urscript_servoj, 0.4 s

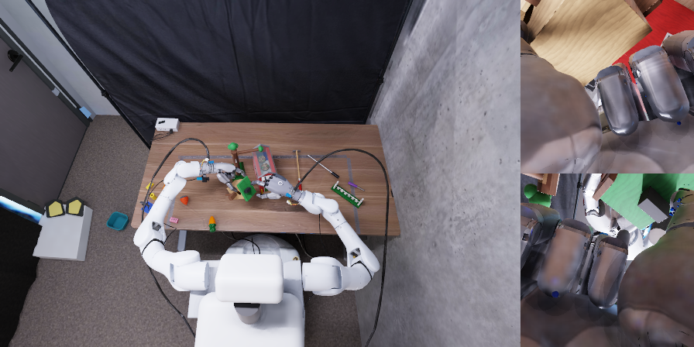R joints -52 -49 -23 -109 -41 40 -15, 422 10 264, 21 76 -61, -61 -39 -69, 50, tips -61 -133 236, -60 -196 236, -28 -145 135, -6 -146 132, 13 -153 122. L joints 26 53 35 -90 -16 -19 -57, 459 99 226, -57 -44 -69, 80 -50 -34, 69, tips -78 128 219, -81 213 219, -37 152 123, -16 154 121, 3 162 113. Camera -103 -32 1455, 46 2 -89, 1 -100 -2
servoj([-0.9108, -0.8633, -0.4002, -1.8947, -0.7079, 0.7066, -0.2654]) # right
rq_move(120) # right
set_thumb([-0.061, -0.133, 0.236]) # right
set_index([-0.060, -0.196, 0.236]) # right
set_middle([-0.028, -0.145, 0.135]) # right
set_ring([-0.006, -0.146, 0.132]) # right
set_little([0.013, -0.153, 0.122]) # right
servoj([0.4482, 0.9174, 0.6037, -1.5692, -0.2858, -0.3355, -0.9959]) # left
rq_move(69) # left
set_thumb([-0.078, 0.128, 0.219]) # left
set_index([-0.081, 0.213, 0.219]) # left
set_middle([-0.037, 0.152, 0.123]) # left
set_ring([-0.016, 0.154, 0.121]) # left
set_little([0.003, 0.162, 0.113]) # left

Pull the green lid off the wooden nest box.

servoj([-0.9076, -0.8594, -0.4012, -1.8935, -0.7087, 0.7060, -0.2671]) # right
rq_move(124) # right
rq_move(185) # left
set_index([-0.081, 0.212, 0.219]) # left
